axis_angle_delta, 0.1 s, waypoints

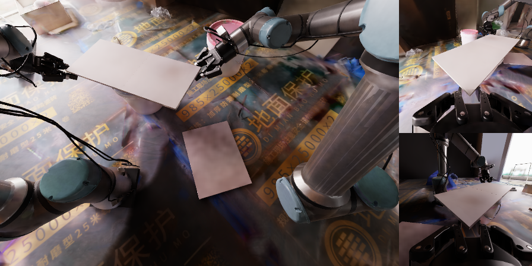R 420 73 182, -36 82 -44, 92 40 0, 41. L 425 571 180, 29 -68 -67, -92 -40 0, 40. Camera -64 32 651, 43 3 -90, 2 -100 -2

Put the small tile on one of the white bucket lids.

right position: 0.0 0.2 -0.7; rotation: 0.93 0.24 -0.28 0.3; gripper: 4.0
left position: 0.2 0.0 -0.7; rotation: -0.78 -0.63 0.00 0.4; gripper: 4.0
